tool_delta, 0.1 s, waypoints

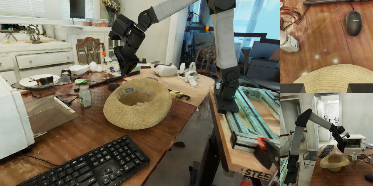R -58 214 665, -42 81 40, 72 3 69, 13. Camera 389, 2 41 91, 100 -5 0

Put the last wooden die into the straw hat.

R465494488501497498487
